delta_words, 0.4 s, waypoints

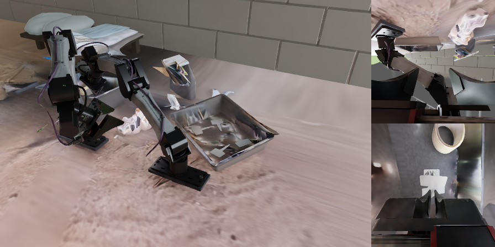R -438 684 1296, -46 74 48, 50 -24 84, 9. L -261 593 934, 60 68 42, -52 -6 85, 87. Camera 790, 0 56 83, 100 1 0

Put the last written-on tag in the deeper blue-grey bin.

R left 1 down 25 away 27 tipaway 4 cw 2 close 9
